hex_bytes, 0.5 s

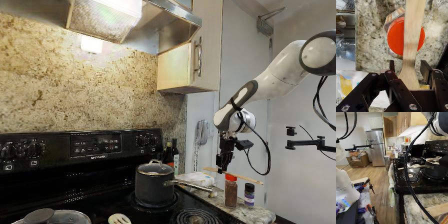R 288 282 872, -10 99 10, -70 0 -72, 47. Camera 439, 0 -1 100, 100 -4 0

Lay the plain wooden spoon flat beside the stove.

7FE8047FF7FE7FB801EA6
